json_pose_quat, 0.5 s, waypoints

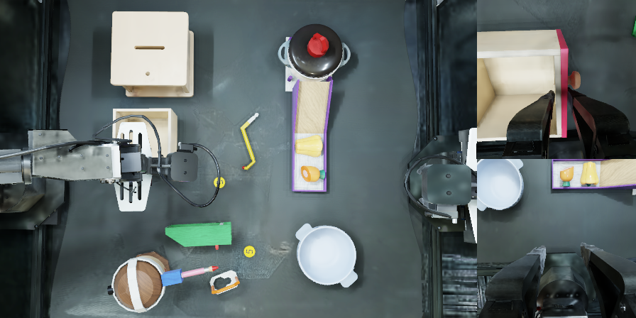R -5 -296 253, -1 34 -94, 100 0 -1, 36. L 26 187 99, 0 2 -100, -100 -1 0, 12. Camera -3 1 854, 6 -1 -100, 0 -100 1
{"right": {"position": [-0.005, -0.296, 0.253], "rotation": [0.125, -0.696, -0.697, -0.120], "gripper": 0.036}, "left": {"position": [0.026, 0.187, 0.099], "rotation": [0.007, -0.712, 0.702, 0.009], "gripper": 0.012}}

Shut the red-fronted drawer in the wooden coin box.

{"right": {"position": [-0.005, -0.295, 0.254], "rotation": [0.124, -0.695, -0.698, -0.120], "gripper": 0.035}, "left": {"position": [0.057, 0.177, 0.088], "rotation": [0.004, -0.700, 0.714, 0.000], "gripper": 0.000}}
